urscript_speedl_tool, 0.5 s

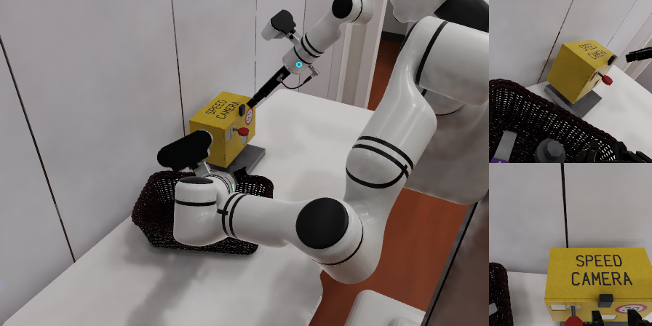R 29 509 990, -58 77 27, 41 -1 91, 35. L -26 561 731, 13 50 85, 89 -43 12, 25. Camera 731, 0 58 81, 100 0 0

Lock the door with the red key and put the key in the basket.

speedl(in_tool([-0.012, 0.089, -0.023, 0.37, -0.09, -0.48]), a=5) # right
rq_move(107) # right
speedl(in_tool([0.019, 0.032, 0.041, -0.16, 0.40, -0.54]), a=5) # left
rq_move(151) # left
